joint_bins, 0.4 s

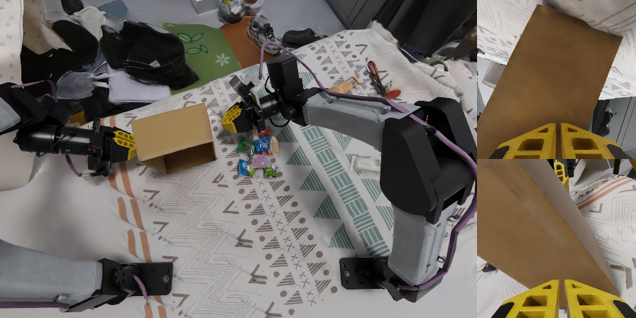R joints 28 136 92 3 -80 -12, 370 72 99, -35 93 -11, 84 25 -48, 4. L joints 22 112 75 -79 55 -82, 305 287 111, 6 -85 -52, 89 28 -35, 4. Camera 138 48 551, 29 -1 -96, -2 -100 1

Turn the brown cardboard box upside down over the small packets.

131 128 120 162 130 137 10 128 128 128 128 128 128 10
